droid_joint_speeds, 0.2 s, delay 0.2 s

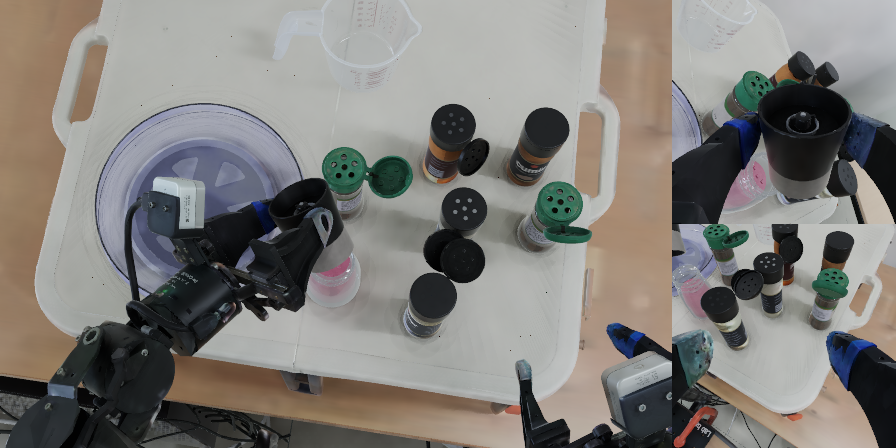R joints -54 62 2 107 40 7 20, 209 -203 180, 78 46 -43, 50 -87 -1, 71. L joints 14 -7 12 90 -44 -18 11, 295 24 158, 80 -55 -23, -28 -69 67, 53. Camera 58 -42 911, 29 5 -96, 16 -99 0

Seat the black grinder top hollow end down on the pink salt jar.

[0.00, 0.00, 0.01, 0.00, 0.00, 0.00, 0.00, 0.23, -0.02, -0.19, 0.43, -0.12, 0.57, 0.33, -0.76, 0.87]
